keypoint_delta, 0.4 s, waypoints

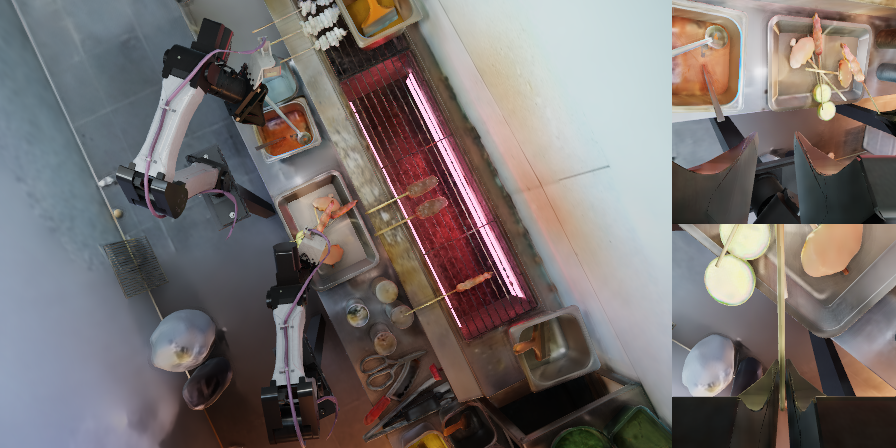R -92 1209 -72, 15 93 32, 91 -1 -40, 4. L -175 1011 295, 64 76 -11, 39 -44 -80, 26. Camera 1364, 0 100 5, 100 0 0

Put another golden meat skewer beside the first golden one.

R500499500504499498496499502 L502503504506491489504500495
